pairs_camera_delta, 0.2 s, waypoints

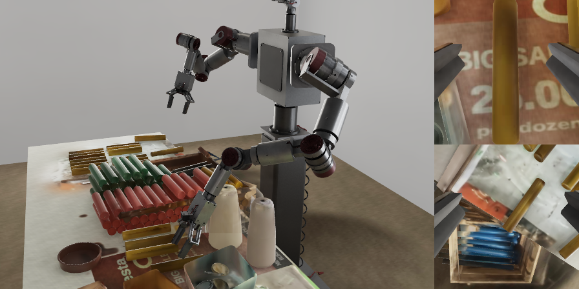R -206 -166 2365, -28 93 21, -85 -35 40, 82. L -128 340 1512, -49 86 13, -34 -33 88, 71. Camera 911, 0 -94 -34

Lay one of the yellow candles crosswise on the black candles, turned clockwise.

R: rotation rx=+0.1 ry=+0.1 rz=-0.2 | L: position x=+0 y=+19 z=+7 rotation rx=+0.1 ry=-0.5 rz=-0.5 grip=-17
